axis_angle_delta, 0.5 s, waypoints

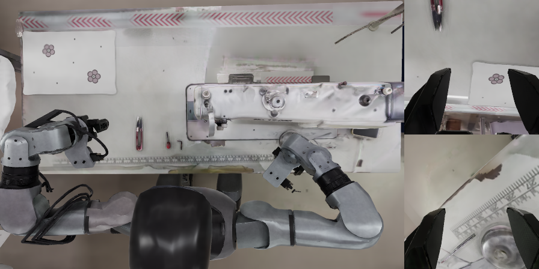R 98 -271 54, -37 -18 -91, 59 71 -38, 57. L 198 261 149, 17 1 -99, -11 99 -1, 54. Camera 198 -35 768, -3 2 -100, 3 -100 -3

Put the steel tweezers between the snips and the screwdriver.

right position: 1.2 -7.5 -0.3; rotation: -0.50 -0.63 -0.59 17.5; gripper: 5.7
left position: 0.0 0.0 0.0; gripper: 5.5
